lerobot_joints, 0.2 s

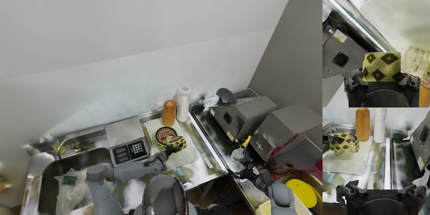R joints -142 48 111 122 54 -31 -48, 304 -456 233, 76 31 -57, 39 -92 2, 102. L joints 10 -55 59 -110 84 14 36, 535 -136 156, 71 -65 -28, 44 72 -54, 85. Camera -118 6 1243, 69 -2 -72, -5 -100 -2
{"right_j1.pos": -142.5, "right_j2.pos": 47.5, "right_j3.pos": 111.1, "right_j4.pos": 122.4, "right_j5.pos": 54.5, "right_j6.pos": -31.0, "right_j7.pos": -48.3, "right_grip.pos": 100, "left_j1.pos": 9.7, "left_j2.pos": -55.4, "left_j3.pos": 58.8, "left_j4.pos": -109.9, "left_j5.pos": 83.7, "left_j6.pos": 14.2, "left_j7.pos": 36.1, "left_grip.pos": 84}

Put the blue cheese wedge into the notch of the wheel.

{"right_j1.pos": -142.5, "right_j2.pos": 47.5, "right_j3.pos": 111.1, "right_j4.pos": 122.4, "right_j5.pos": 54.5, "right_j6.pos": -31.0, "right_j7.pos": -48.3, "right_grip.pos": 100, "left_j1.pos": 8.4, "left_j2.pos": -56.2, "left_j3.pos": 61.1, "left_j4.pos": -109.3, "left_j5.pos": 88.7, "left_j6.pos": 14.4, "left_j7.pos": 38.7, "left_grip.pos": 44}
